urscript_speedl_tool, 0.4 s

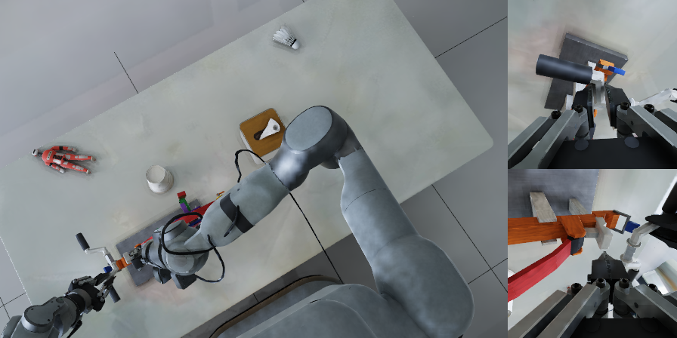R -308 1221 89, -61 79 5, -65 -45 -62, 0. L -359 1235 33, 26 86 43, -85 -1 52, 12. Camera 1365, 0 97 24, 100 0 0

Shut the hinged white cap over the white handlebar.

speedl(in_tool([0.000, 0.002, 0.000, 0.00, 0.00, 0.00]), a=5) # right
rq_move(255) # right
speedl(in_tool([0.019, -0.020, 0.024, 0.04, 0.00, 0.07]), a=5) # left
rq_move(255) # left
